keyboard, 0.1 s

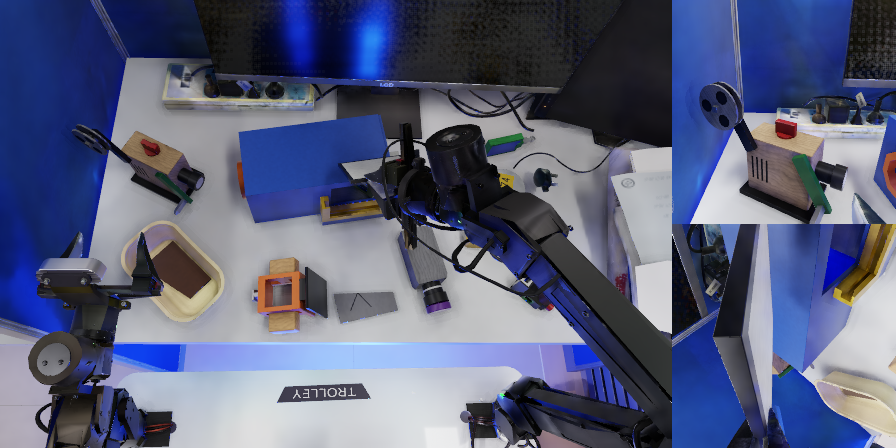R 66 616 312, -56 65 52, 11 68 -73, 5. L -313 684 240, 0 1 100, 100 0 0, 88. Camera 856, 2 93 37, 100 -3 0

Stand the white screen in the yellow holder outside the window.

R> a1 w1 k4 l1 x5
